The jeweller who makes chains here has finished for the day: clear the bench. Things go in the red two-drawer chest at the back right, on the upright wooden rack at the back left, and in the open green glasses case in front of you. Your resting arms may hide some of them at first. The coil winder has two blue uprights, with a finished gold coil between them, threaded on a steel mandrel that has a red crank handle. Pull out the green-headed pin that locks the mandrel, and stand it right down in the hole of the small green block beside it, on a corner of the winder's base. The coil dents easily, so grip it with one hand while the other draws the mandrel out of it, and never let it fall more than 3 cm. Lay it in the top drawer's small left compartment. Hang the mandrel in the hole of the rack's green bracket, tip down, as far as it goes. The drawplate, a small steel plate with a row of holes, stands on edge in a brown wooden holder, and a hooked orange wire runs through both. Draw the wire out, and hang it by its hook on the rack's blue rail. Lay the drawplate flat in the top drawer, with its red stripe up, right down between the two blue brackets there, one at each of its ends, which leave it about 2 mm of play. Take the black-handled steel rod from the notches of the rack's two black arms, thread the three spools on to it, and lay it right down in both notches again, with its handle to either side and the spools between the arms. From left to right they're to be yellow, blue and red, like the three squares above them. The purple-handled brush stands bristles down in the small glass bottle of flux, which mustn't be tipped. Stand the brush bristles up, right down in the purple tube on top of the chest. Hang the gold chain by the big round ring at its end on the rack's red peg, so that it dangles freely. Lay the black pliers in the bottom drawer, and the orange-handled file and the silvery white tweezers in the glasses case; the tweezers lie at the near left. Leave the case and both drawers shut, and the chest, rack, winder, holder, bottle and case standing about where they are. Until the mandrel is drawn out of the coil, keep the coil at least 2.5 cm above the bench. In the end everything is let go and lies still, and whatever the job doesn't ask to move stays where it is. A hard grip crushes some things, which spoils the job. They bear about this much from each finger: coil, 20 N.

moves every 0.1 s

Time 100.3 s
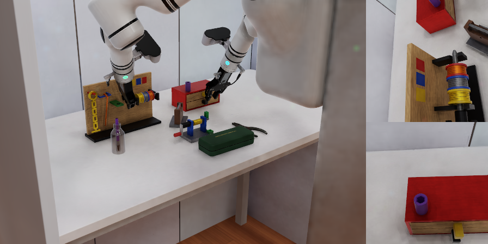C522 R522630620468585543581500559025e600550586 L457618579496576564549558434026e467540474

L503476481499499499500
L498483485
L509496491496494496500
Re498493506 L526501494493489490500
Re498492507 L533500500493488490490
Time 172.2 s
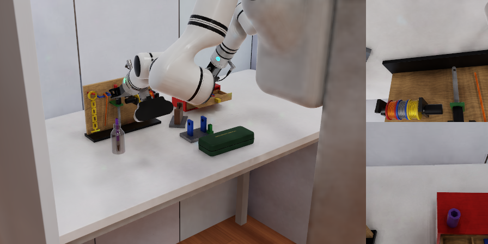C522 R513622614463581546579500562025e591540591 L454609567469549581408507461021e499561450

R528495484498502498500 L509501472503494486500
R532506484497502497500 L508504478503494486500
R530510486497502497500 L506503483503495488500
R529513490497502497495 L507502484503495488500
R531516492496503496495 L507502482503495487500
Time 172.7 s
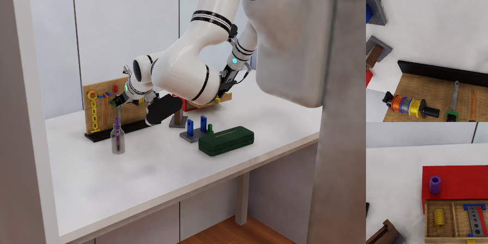C522 R527625606468584543581500559022e599542593 L458610558473551582417530453021e500557441

R528515494495503496493 L507501484503496488500
R515508497497501498493 L506502482503495487500
R505502500499500500493 L508502480504493484500
R500500499500500500493 L507503479504492482500
R500500500500500500494e496495503 L506503480504492482500
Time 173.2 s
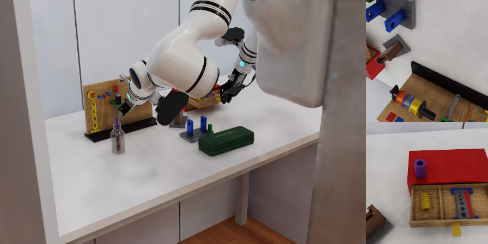C522 R532628605471587541582500557010e602542593 L462611549478552583434555448021e497550433

R499500499500500500495e496494503 L504502482503492482500
R499499500501500500495 L503503482503492482500
R500500500500500500495 L502502485503493482500
L499503485502492482500
L494500488502492483500e501494495
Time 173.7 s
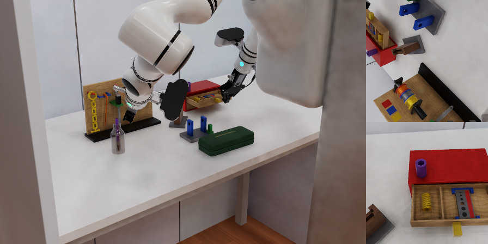C522 R532628605471587541582500557000e601541594 L463612542484554583461574444021e489540428

L497501489502492483500e518508495
L503502490504490478500
R500500500500500500506 L503504490502492480500
L498502490502491481500
Re497495503 L500502491502492482500
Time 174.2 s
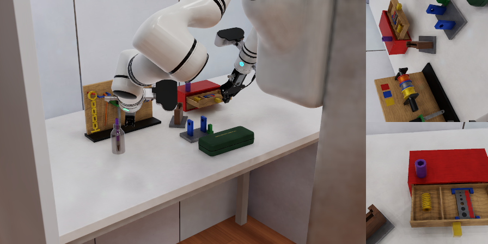C522 R532628605471587541582500557000e601541594 L463612538491555583496583444021e494542427

Re497494503 L498503489501491482500
L500502490501492481500
L498502490500492482500
L498501490500491482500
L498501491500492483500
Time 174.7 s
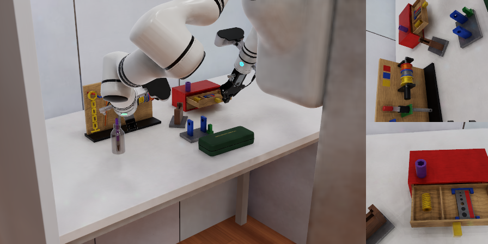C522 R532628605471587541582500557000e601540595 L463613533497557582532579447021e492540426

L498502491500492482500
L497501492500492482500
L497500493500492483500
L495500495499492483500
L494501496499492482500
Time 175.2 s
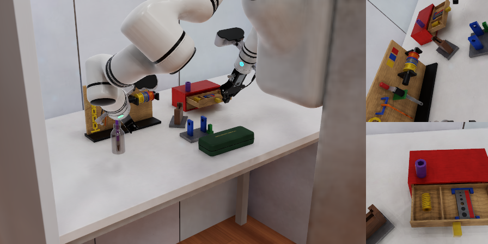C522 R532628605471587541582500557000e600539595 L461614530503557582563562454021e488538428

L494501498499492483500
L494501499499492483500
Re497495502 L492501500498492482500
Re497495502 L490501501498492482500
L489500504498492483500
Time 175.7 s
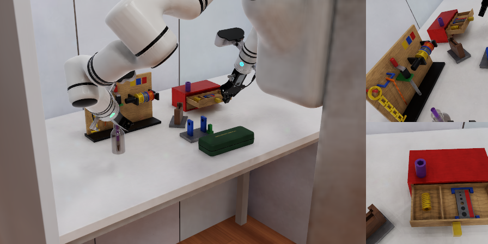C522 R532628605471587541582500557000e600538595 L457615530510558581586536464021e482537432

L490501505498492483500
L490500505498493485500
L491500504498494487500
L493500504499495489500
L496500503500498494500
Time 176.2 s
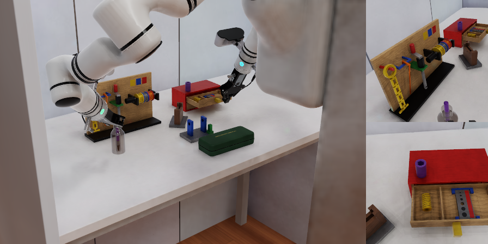C522 R532628605471587541582500557000e600538595 L453615531514558580595514473021e476537439

L497500502499498495500
L497500502499497493500
L495500502499496493500
L495501503499496492500
L497501502499497493500
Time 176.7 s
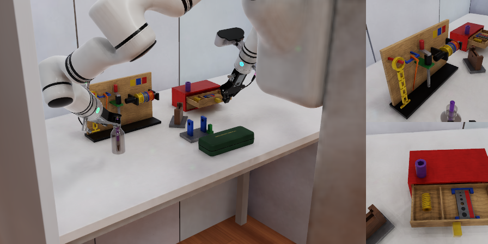C522 R532628605471587541582500557000e600538595 L451616532517558580598502478021e474537442

L498500502500499497500
hold
hold
hold
hold
R496507506
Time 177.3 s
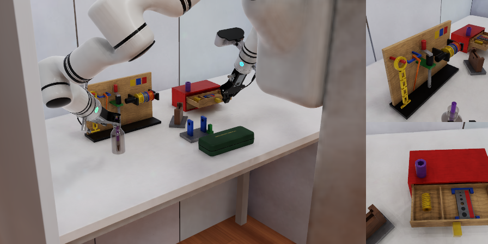C522 R532629606471587541582500557000e599538595 L451616533517557580598501479021e473538444

R492515511
R488511515
R485504516
R482499520
R483499519
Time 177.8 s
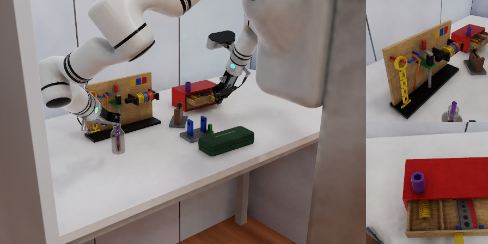C522 R526632615472587541582500557000e596537595 L451616533517557580598501479021e473538444

R486499515
R491499507
R492499506
R492499506
R492499507e498503498
